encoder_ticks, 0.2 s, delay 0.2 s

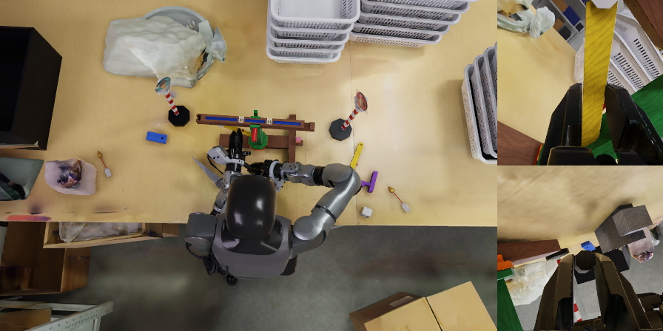R joints -89 -50 117 -12 -89 15 -4, 225 27 60, 12 81 -57, -86 37 34, 15. L joints -4 2 -23 -27 -38 -6 27, 316 82 156, 100 2 0, 1 -68 73, 18. Camera -48 9 1340, 21 2 -98, 10 -100 0
1031,1479,3385,1916,1038,2216,2001,15,2004,2070,1784,1740,1612,1985,2352,18

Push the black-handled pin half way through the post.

1213,1403,3333,1835,1156,2394,1931,0,2004,2070,1784,1740,1612,1985,2352,0
